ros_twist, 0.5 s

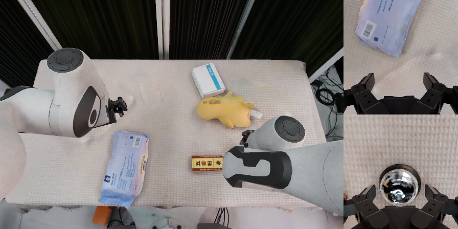R 348 -284 28, 0 0 -100, -100 1 0, 85. L 458 192 137, 0 0 -100, -26 96 0, 85. Camera 192 -3 845, 36 -2 -93, -1 -100 2

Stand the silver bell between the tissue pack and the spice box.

right_twist: {linear: {x: -0.001, y: 0.000, z: -0.001}, angular: {x: 0.00, y: 0.00, z: 0.00}}
right_gripper: {position: 0.085}
left_twist: {linear: {x: 0.000, y: 0.005, z: 0.006}, angular: {x: -0.01, y: 0.00, z: 0.04}}
left_gripper: {position: 0.085}
